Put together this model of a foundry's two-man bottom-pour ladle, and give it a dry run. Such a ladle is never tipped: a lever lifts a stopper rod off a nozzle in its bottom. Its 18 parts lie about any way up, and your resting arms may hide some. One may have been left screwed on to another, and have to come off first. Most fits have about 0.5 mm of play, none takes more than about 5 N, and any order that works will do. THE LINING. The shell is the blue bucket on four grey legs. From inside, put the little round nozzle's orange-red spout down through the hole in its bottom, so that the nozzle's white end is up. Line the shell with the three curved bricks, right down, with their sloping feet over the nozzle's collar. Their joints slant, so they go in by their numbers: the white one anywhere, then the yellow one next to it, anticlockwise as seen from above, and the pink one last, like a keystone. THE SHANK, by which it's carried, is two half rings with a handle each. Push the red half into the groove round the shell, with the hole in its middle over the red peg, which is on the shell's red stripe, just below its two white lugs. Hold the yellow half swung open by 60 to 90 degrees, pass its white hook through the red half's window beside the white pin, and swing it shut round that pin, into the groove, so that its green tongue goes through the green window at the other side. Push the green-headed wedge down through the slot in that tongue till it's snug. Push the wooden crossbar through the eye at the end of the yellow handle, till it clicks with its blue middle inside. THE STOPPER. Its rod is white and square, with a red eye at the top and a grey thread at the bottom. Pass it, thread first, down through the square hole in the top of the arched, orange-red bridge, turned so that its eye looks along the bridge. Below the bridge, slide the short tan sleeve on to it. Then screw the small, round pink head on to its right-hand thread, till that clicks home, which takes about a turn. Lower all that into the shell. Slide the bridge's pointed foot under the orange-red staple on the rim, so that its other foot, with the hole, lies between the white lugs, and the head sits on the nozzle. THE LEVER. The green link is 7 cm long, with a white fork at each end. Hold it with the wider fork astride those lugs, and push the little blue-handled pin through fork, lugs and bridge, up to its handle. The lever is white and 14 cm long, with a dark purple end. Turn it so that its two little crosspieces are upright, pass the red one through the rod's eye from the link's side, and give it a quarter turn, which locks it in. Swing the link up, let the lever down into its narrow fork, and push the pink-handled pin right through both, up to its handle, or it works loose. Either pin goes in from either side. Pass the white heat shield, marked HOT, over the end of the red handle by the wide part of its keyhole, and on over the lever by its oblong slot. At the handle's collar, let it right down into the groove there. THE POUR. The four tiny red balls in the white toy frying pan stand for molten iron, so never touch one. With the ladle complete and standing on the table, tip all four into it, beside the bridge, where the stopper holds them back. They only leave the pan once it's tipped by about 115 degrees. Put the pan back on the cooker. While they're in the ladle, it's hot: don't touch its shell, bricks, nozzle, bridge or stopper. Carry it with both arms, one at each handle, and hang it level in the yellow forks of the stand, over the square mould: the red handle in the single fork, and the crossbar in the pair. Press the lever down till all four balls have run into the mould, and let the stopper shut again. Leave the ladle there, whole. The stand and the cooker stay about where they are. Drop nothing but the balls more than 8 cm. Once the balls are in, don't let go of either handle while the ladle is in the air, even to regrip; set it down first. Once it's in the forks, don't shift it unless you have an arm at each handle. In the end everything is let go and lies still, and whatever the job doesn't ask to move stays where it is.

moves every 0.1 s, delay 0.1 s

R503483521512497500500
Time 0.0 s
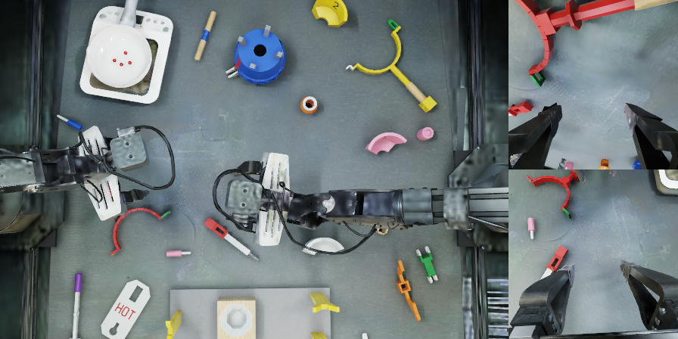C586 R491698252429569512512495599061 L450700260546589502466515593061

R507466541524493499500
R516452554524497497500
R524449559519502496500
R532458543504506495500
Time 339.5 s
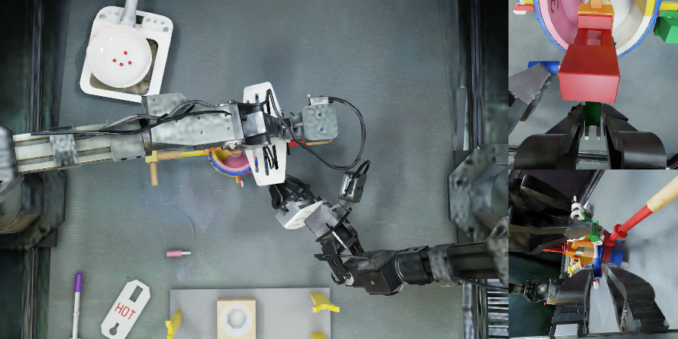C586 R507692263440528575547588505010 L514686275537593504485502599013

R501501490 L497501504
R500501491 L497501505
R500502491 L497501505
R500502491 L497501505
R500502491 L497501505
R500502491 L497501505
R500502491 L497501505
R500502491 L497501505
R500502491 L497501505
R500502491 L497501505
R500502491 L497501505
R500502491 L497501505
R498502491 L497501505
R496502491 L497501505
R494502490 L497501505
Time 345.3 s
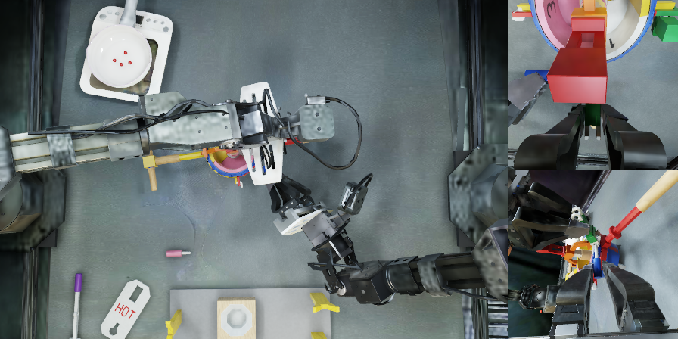C586 R507692262446524581548587506010 L512686275535593504485501599013

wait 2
R499500500
R499500501
R498501502
R498501502
R498501501
hold
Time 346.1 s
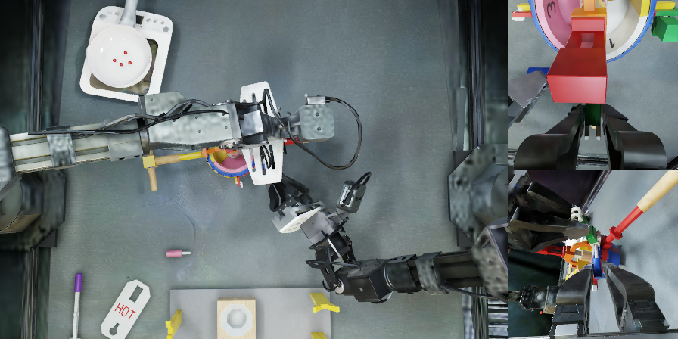C586 R507692263446524581548587506010 L512686275535593504485501599013

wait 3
R501500501
R501499502
R501499504
R500499505
R501500506
R501500507 L501500497
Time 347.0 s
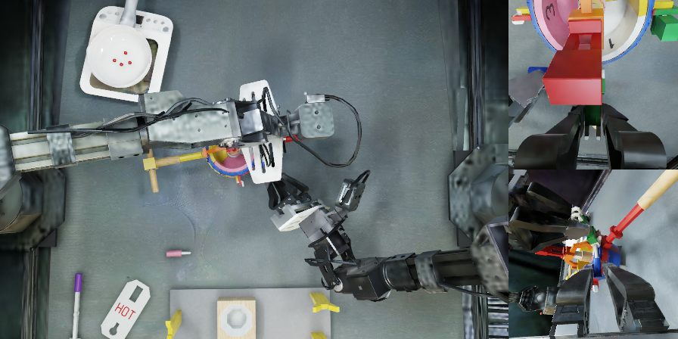C586 R506692264447524581548588505010 L511686276535594504485501599013

R501499508 L501500497
R501499508 L501500497
R501499508 L501500496
R501499507 L501500496
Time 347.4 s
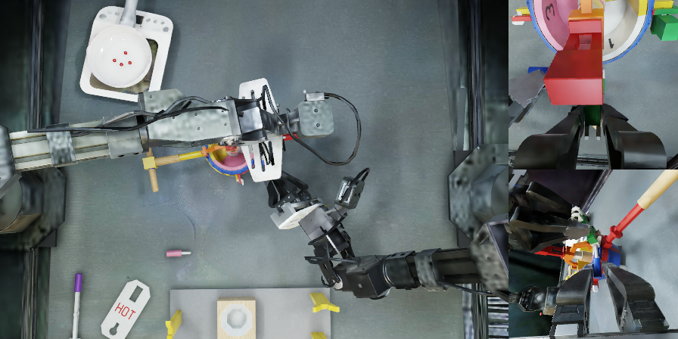C586 R506692265446524581548587506010 L511686277535594505484501599013

R502499506 L501500495
R502499506 L501500494
R501499505 L501500494
R502499505 L501500494
R502499505 L501500494
R502499506 L501500494
R502499505 L501500494
R503498504 L502499494
R504498504 L502499495
R504498504 L501500495
R505498503 L501500495
R505498502 L501499495
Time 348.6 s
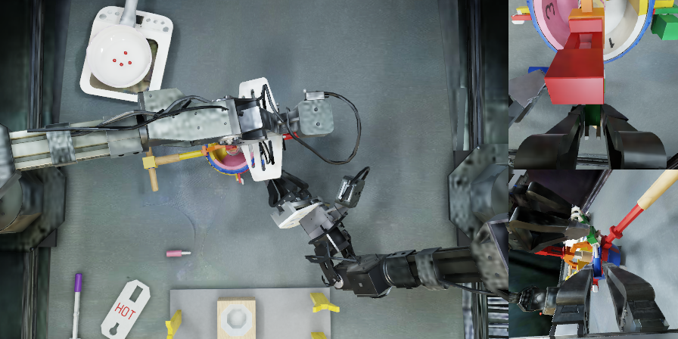C586 R506692265446524581548587506010 L511686277535593505484501599013

R504498502 L501500495
R504498502 L500500496
R503498502 L500500497
R503498502
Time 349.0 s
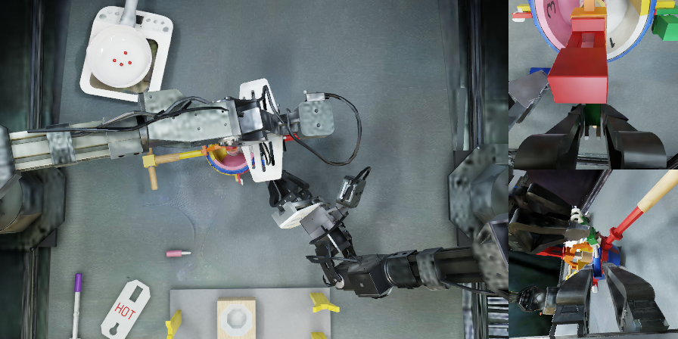C586 R507692265446524581548587506010 L512686276536593504485501599013

R503498502 L498500502
R502499502 L498500507
R502499502 L497501510
L497501509
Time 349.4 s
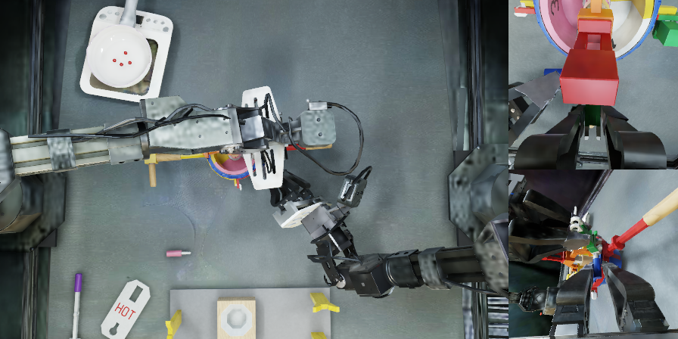C586 R507691265446524581548587506010 L513686273536593503487502599013

R501499502 L498501508
L498501507
L498501507
L498502505
L498502505
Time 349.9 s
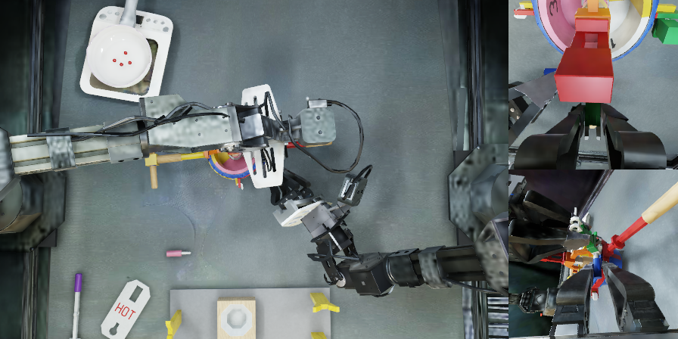C586 R507691266446524581548587506010 L513686274537593503486502599013

L498501504
L498501504
L498502504
L498502503
L498501503
L498502503
R499501499 L498502503
R499501500 L498502503
R498501501 L498502503
R498501502 L498502503
R498501503 L498502503
R498502504 L499502502
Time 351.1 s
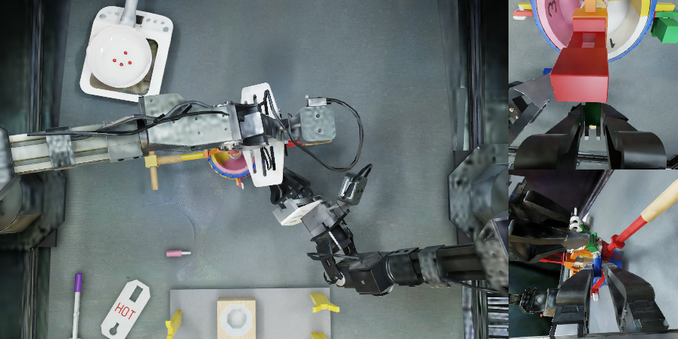C586 R507691266446524581548588506010 L512686275536593504486502599013

R498501503 L499502501
R499501502
hold
hold
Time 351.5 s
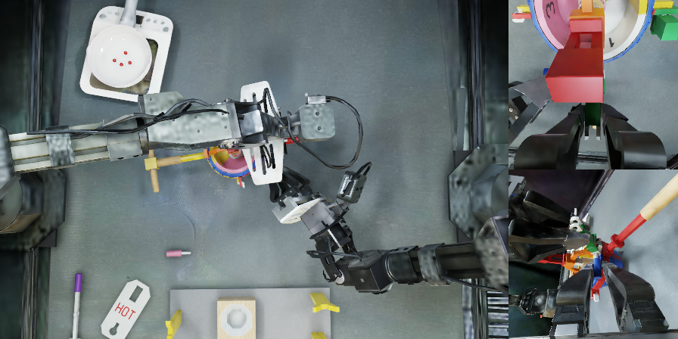C586 R507691267446524581548588506010 L512686275536593504485502599013

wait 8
R499501501
R498502502
R498501503 L500501497
R498501504 L501500497
R498501505 L501500497
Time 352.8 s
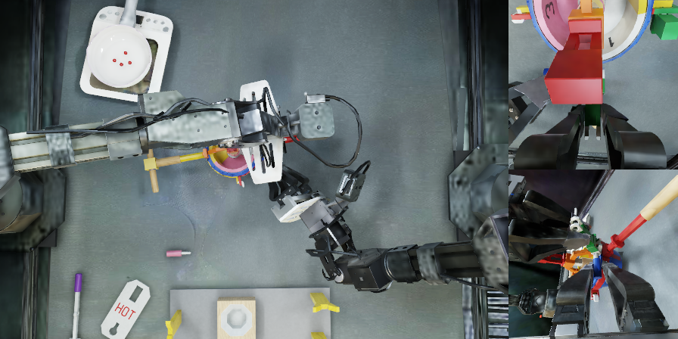C586 R506692268446524581548587506010 L512686276536593504485501599013

R498501505 L501500497
R499501506 L501500496
R499501507 L502499496
R499501507 L502499496
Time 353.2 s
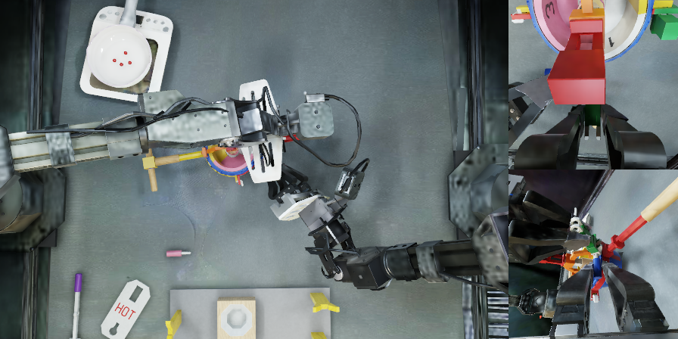C586 R506692268446524580548587506010 L511686276535593505485501599013

R500500506 L502499496
R500501505 L502499496
R500501505 L502499496
R500501505 L502499496
R500501505 L502499496
R500501505 L502499496
R500500505 L502499496
R500501505 L501500496
R500500505 L501500496
R501500506 L502499496
R501500507 L502499496
R502500508 L501500496
R501500507 L501500496
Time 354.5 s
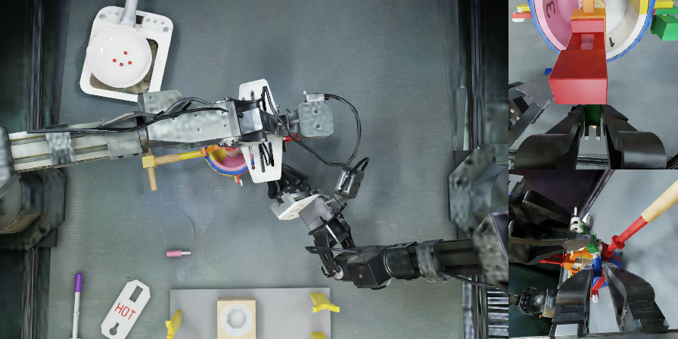C586 R506692268445524580548587507010 L511686276535594505485501599013

R501500507 L502499496
R501500507 L502499496
R501500507 L501500496
R501500507 L501500496
R501500507 L502499496
R501500507 L502499496
R501500507 L501500496
R502500507 L501500496
R503499508 L502499497
R503498508 L502499497
R504499508 L501500497
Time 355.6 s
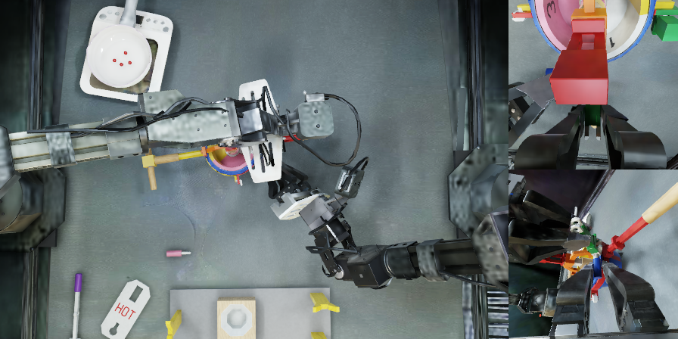C586 R506692269445524580548587507010 L512686276535593504485501599013

R502499505
R502498504
R502498504
R502498504
R502498504
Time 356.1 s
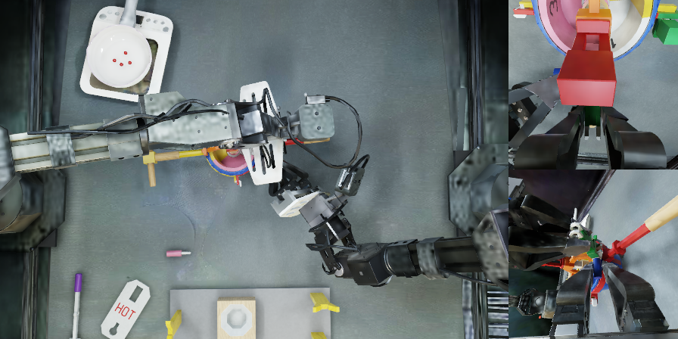C586 R506692269445524580548587507010 L512686275536593504485501599013

R502498504
R501498504
R501499503
R501499503
R501498503
R500499503 L500500500
R499500503 L500499499
R499500504
R499500504
R500500504
R500500504
R500500502
R500500500 L499500501
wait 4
R500500500501500501514
R500500500501500501509
R500500500501500500506
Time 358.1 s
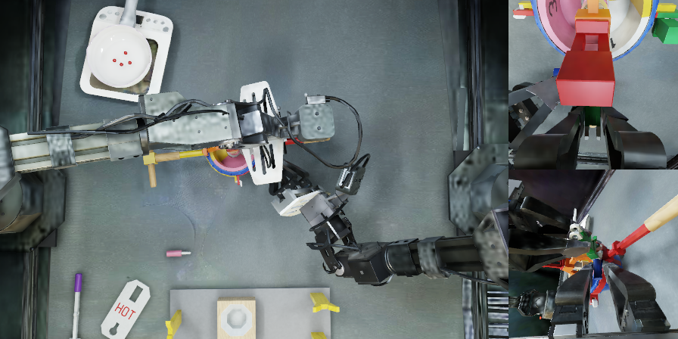C586 R507691271446524581548588506019 L512686275536593504486501599013

R499501497 L499500502
R504499489 L499500502
R509497481 L500500502
R514494472 L499500502
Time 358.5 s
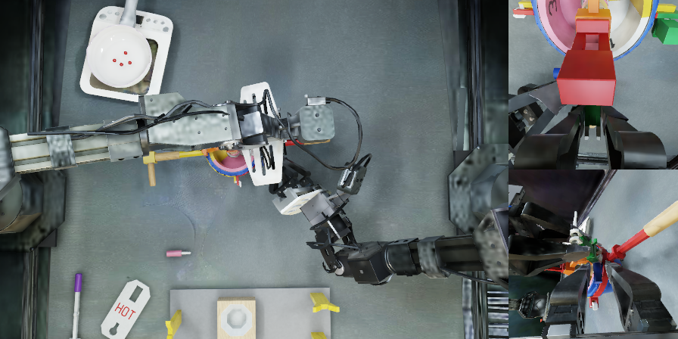C586 R508691271447524582548588505019 L512686275536593504486501599013

R517493464 L500500503
R510495467500496499500 L500500505500499503490
R503498476500496499500 L500501506499498506490
R500501486500496499500 L504503507497498514490
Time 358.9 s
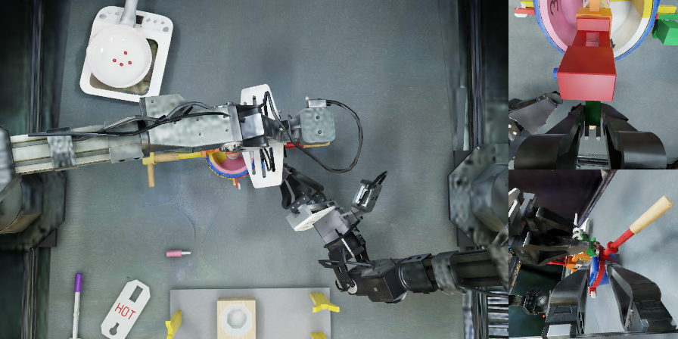C586 R513689264449523583547588505019 L512686274533595503486502599013

R498501489500496499500 L505506507496498521490
R498500489500496499500 L504504507497498516490
R498500489500496499500 L502501507499498507490
R498501490500496499500 L502500507
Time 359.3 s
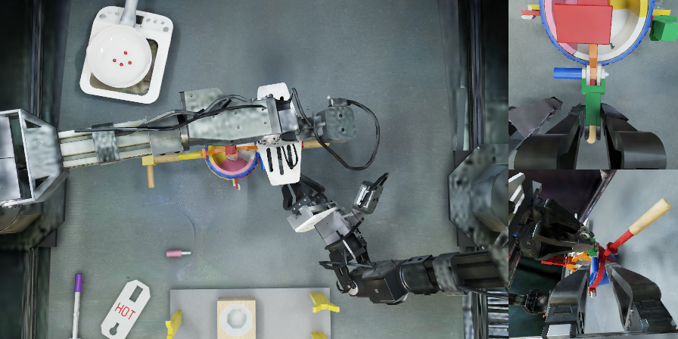C586 R513689264448523582548588505019 L513688274515599499485503599013

R498501492 L501499507
R499501495 L501500507
L501500507
L502499506
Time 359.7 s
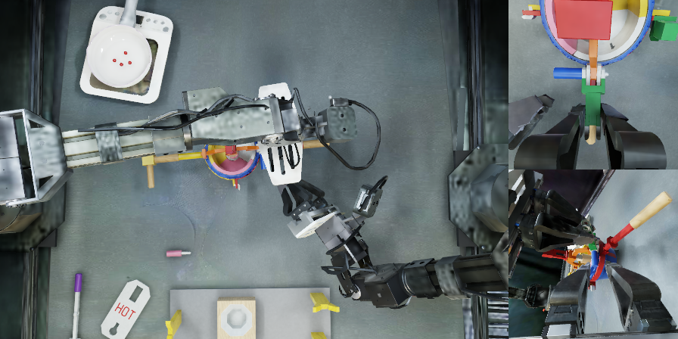C586 R513689261446524581548588506019 L513688274514599499485503599013

L501499506
L501499505
L500499504
L500500502
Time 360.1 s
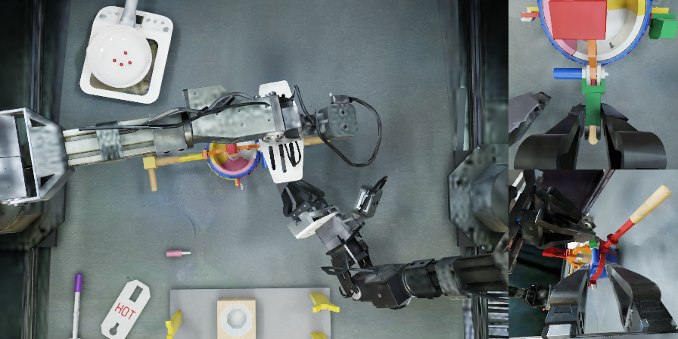C586 R513689261446524581548588506019 L513688275515599499484503599013

hold
hold
hold
L500500501500500500514
L500500500500500500512
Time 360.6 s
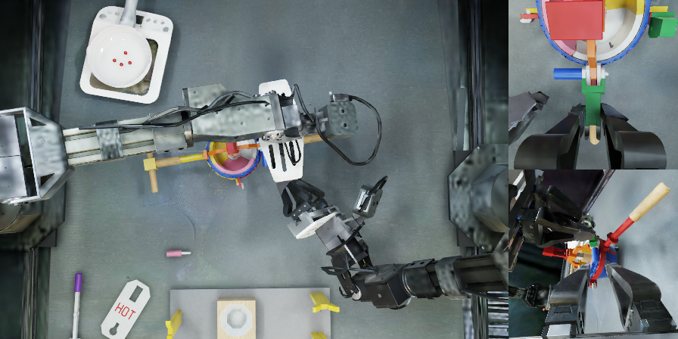C586 R513689261446524581548588506019 L513688275515599499484503599014

L499500500500500500509
L500500499
L497487499
L495474499
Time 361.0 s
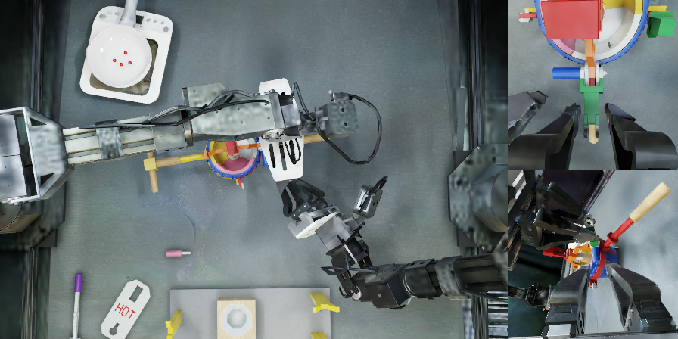C586 R513689261446524581548588506019 L513687275515599499483503599023

R495489509512493497512 L486459492500502500506
R489477516524485494512 L478449485501503500506
R487470518531480492508 L468456462501509502500
R488470517533479492500 L462470441501515504500
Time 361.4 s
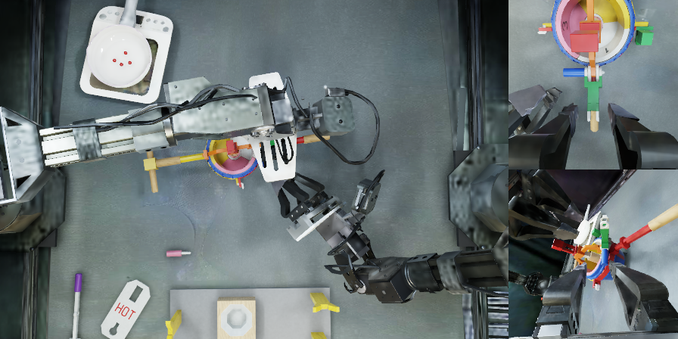C586 R510685263437513576550582528029 L508675274514599500485502599029

R491473508533478492500 L459488426501521507500
R493478500533478491500 L458497423502523508500
R498484491532477491500 L455505427503525509500
R501487486532476492500 L453509430504525510500
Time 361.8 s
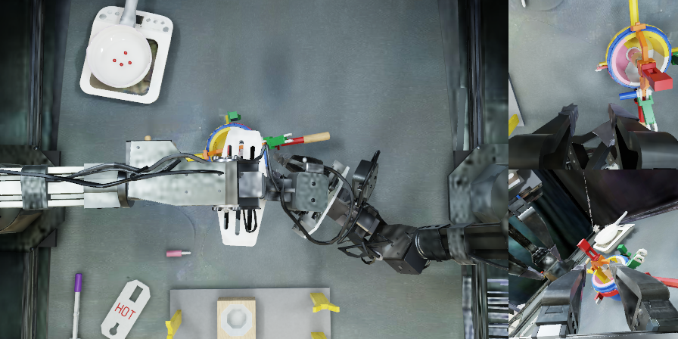C586 R507676264416492554542552574030 L494670248506600499510500600029

R507493479531474493500 L450514433504526510500
R512497475530473493500 L447515436505527510500
R520502467528472494500 L443517440506528510500
R526507462526471494500 L441519443507529510500
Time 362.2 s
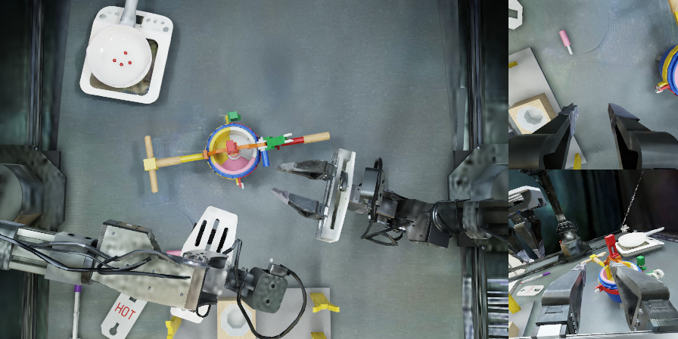C586 R510674257404485523520520596030 L481673228497600503536498593029

R519506474516481496500 L437521447508530510500
R510503489506491498500 L434522452509531510500
R503501498 L431523459510533510500
R501501503 L429524463510534510500
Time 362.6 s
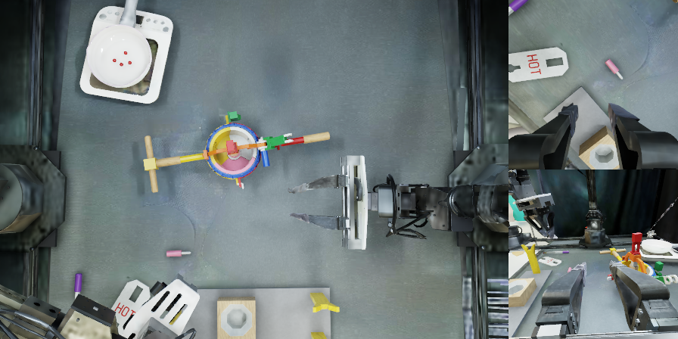C586 R515675248401487499499501600030 L461679209490598514566496575029

R501502505 L428526469512535509500
R501502505 L426527473513536509500
R500502504 L425529477515538508500
R500502503 L425532480517539508500
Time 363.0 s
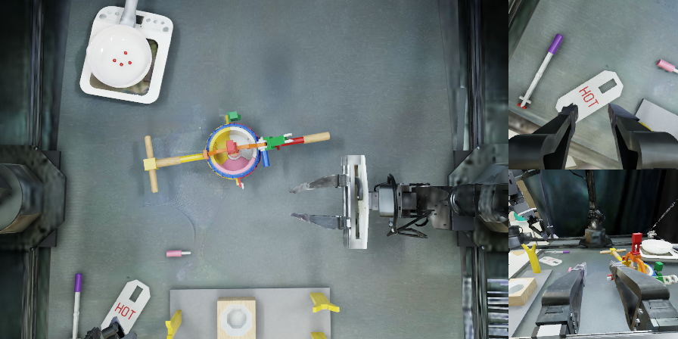C586 R515675248401487499499501600030 L435687194491594532593497536029

L438540475517535506500
L451545468515531505500
L472532478510519503500
L488515490505509501500
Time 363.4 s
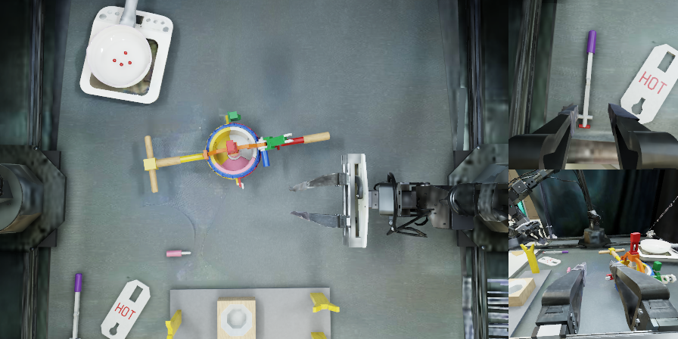C586 R515676249401487500499501600030 L418699185499588547600499503029

L497505500503503501500
L499503502
L498503502
L498502503
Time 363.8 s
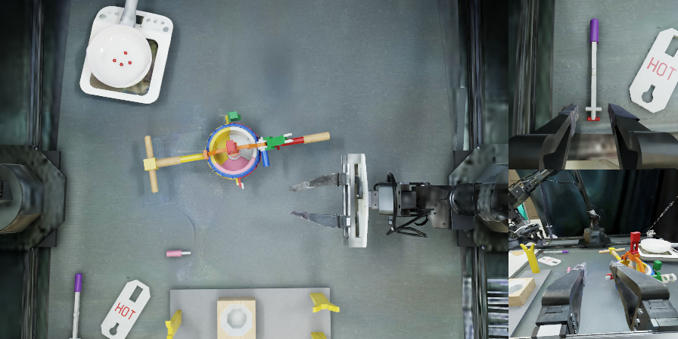C586 R515676249401487500499501600030 L417701183501587549600500499029

L498502502
L498502502
hold
hold
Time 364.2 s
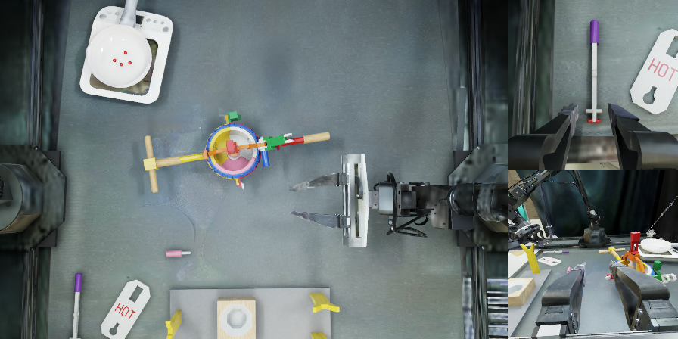C586 R515676249401487500499501600030 L417701183501587550600500498029

hold
L499508505
L500516509
L500520512
L501520513
L501516511
